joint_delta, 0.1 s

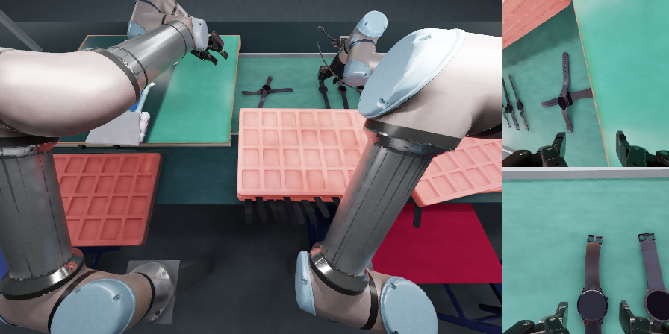R joints 75 -46 77 -141 -84 -193, 823 -365 41, 32 2 -95, -1 -100 -2, 59. L joints 79 -42 59 -123 -126 -3, 827 120 152, 11 -62 -78, 26 77 -58, 58. Camera 120 0 649, 40 0 -91, -1 -100 0

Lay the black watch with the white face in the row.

R554532412602484589501 L500500500500500500501
